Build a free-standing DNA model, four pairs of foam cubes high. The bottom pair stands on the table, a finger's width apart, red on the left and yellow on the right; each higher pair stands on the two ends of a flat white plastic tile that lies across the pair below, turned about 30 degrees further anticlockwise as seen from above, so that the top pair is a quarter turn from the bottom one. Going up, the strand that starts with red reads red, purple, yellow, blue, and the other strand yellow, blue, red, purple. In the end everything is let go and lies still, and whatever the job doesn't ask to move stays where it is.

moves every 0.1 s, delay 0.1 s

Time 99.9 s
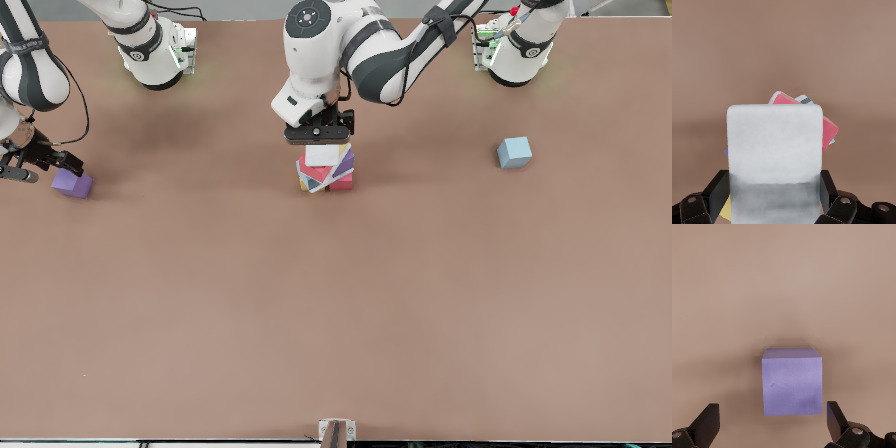C571 R326743369499600500402499519086e358594445 L492714372501600500400501500073e593611425

R490507496
R491506496
R492506497
R493507497
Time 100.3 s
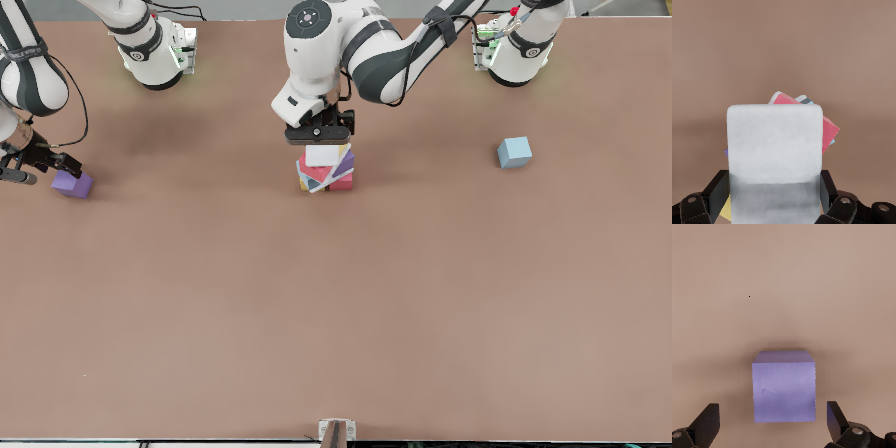C571 R324745369499600500402499519086e358595442 L492714372501600500400501500073e593611425

R493507497
R493506497
R494504496
R496502496
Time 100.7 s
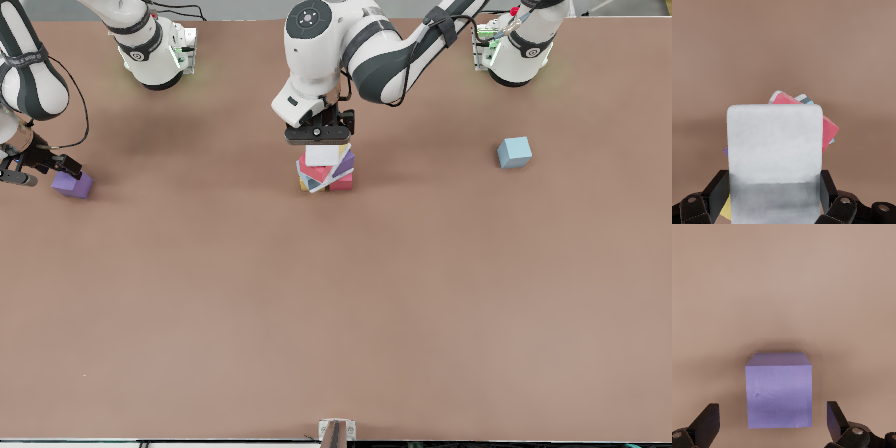C571 R323747369499600501402499519086e359596440 L491714372500600501400500500073e593611425

R497500496
R498499497
R498499497
R498499497
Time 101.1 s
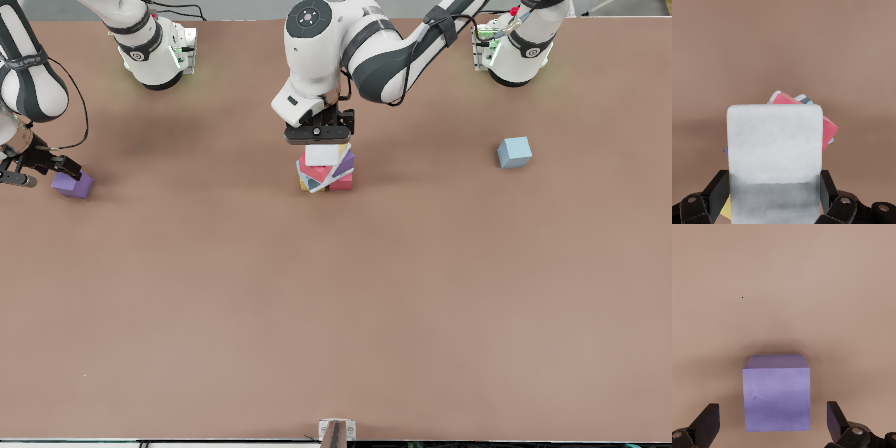C571 R322747369499600500402499519086e359596439 L491713372500600501400500500073e593611425

R498500499
hold
hold
hold
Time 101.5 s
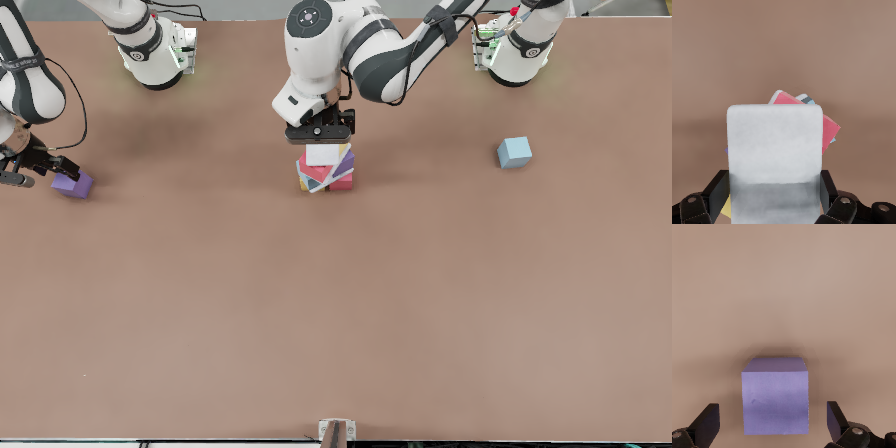C571 R322747368500600500402500518086e359596439 L492713372501600501400501500073e594611426

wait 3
R500506499 L499504499
R500512498 L500508500
R499520497 L500511500
R499526495 L499512499
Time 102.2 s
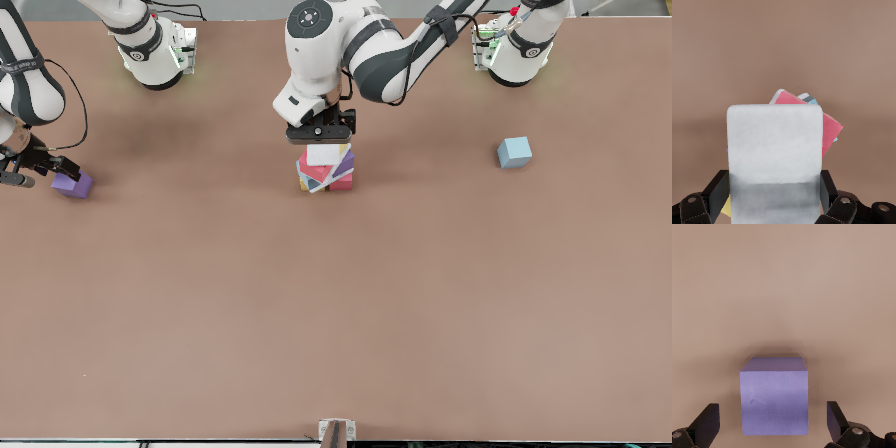C571 R321749368501600500402501519086e359597437 L493714373501600501400501500073e594611426

R500528496 L497510498
R499528496 L495507497
R499521497 L494505496
R499513497 L494504495
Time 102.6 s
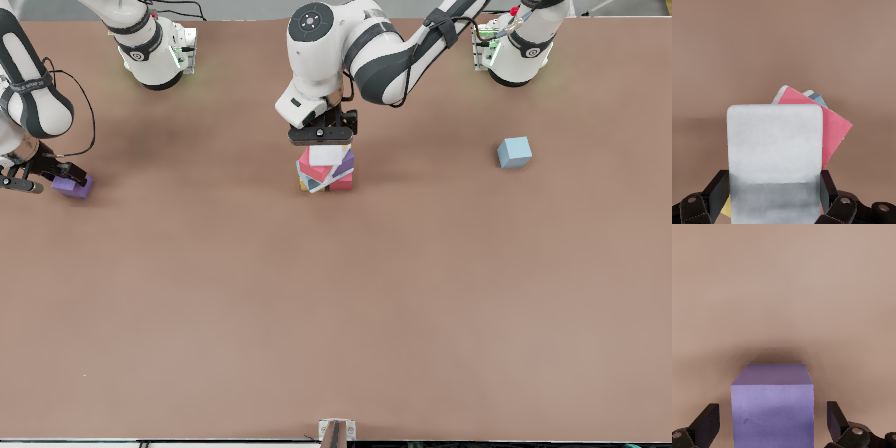C571 R322756368501600500402501518086e359600429 L493716373502600501400502500073e594611425

R500506498500500501460 L494504495
R501501498499500501460 L495504496
R502499498499500500460 L496504497
R502499499499500500460 L497504498
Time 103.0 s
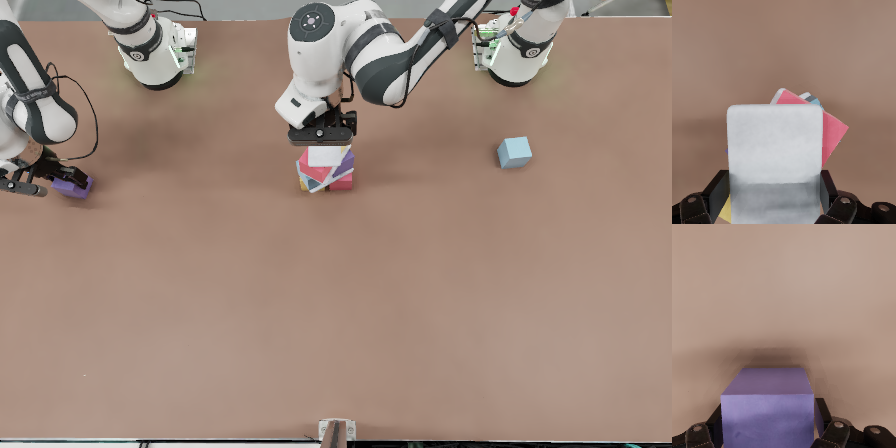C571 R321759368500600501402500518062e359601426 L493716373501600501400501500073e594611425

R502499499499500500460 L497503499
R502499499499500500460 L498502499
R503492499499500500460 L498501499
R503485499 L498499499
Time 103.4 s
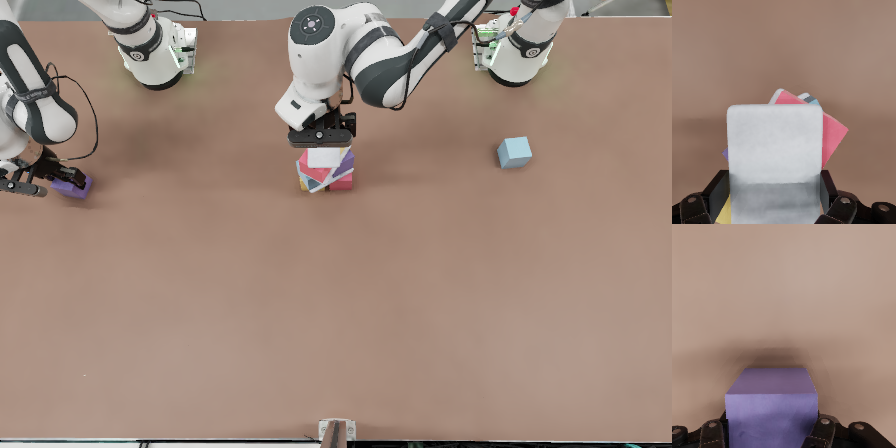C571 R321759368500600501402500518054e359601426 L492717373500600501400500500073e593611425

R510472499 L498500499499500500514
R517459500 L498500499499500500513
R528453503 L499500499499500500513
R537450506 L499500499499499500509
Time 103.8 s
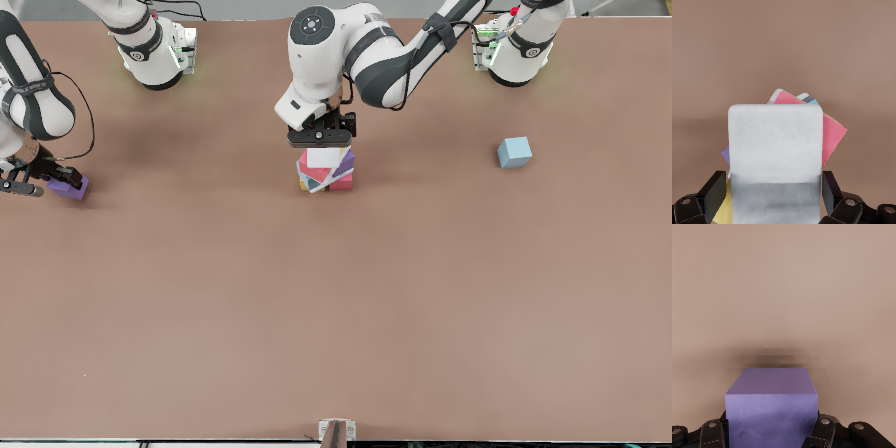C571 R322754366499600500401499517054e359599431 L492717373500600501400500500082e593611425

R541454509 L500501499
R544459511 L501494499
R545463512501500499490 L501488499
R536474512 L502488499
